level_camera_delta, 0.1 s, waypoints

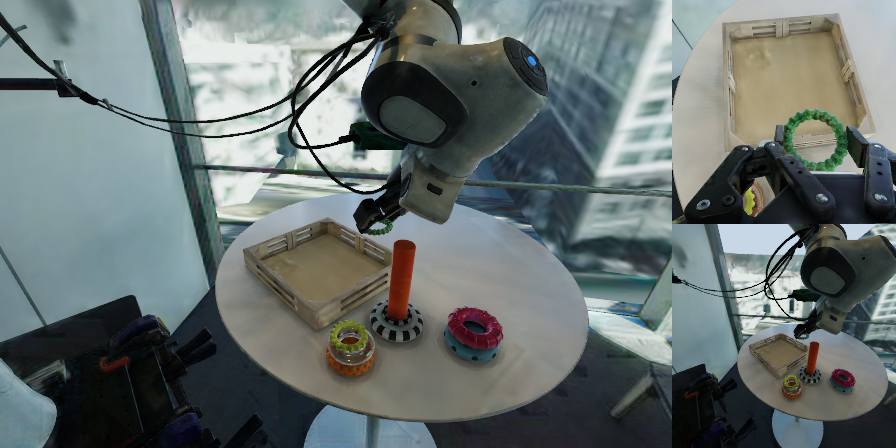R 72 275 527, -33 77 54, 84 -2 54, 62. Camera 489, 0 47 88, 100 0 0

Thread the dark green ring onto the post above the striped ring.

R551473457501520504473
